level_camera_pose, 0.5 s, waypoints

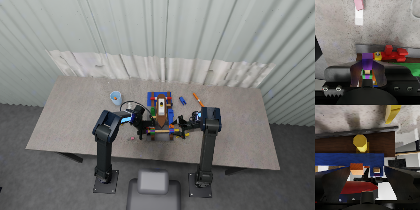R 100 1099 406, -92 39 -5, 1 -10 -99, 69. L -82 1095 385, 34 94 -9, -3 11 99, 20. Camera 1173, 0 88 47, 100 0 0
R525775352408539495501490401069 L480774346534594491497511599020

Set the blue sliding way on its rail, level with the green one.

R525775352408539495501490401070 L483773347534593491497511599017
